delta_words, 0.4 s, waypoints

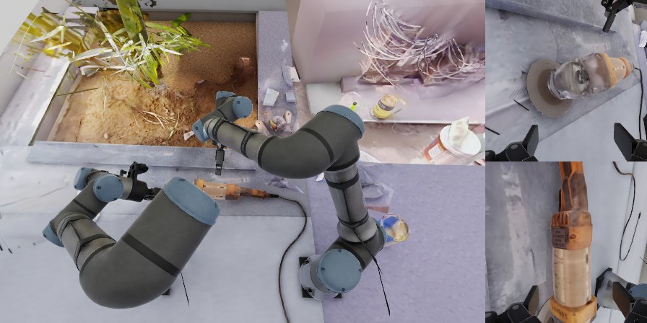R -86 932 468, -10 61 -79, 7 -78 -62, 88. L -266 933 358, 70 72 7, 71 -68 -19, 88. Camera 1026, 1 87 49, 100 -2 0

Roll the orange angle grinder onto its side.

R left 2 down 18 near 24 tipaway 0 L right 0 tipaway 0
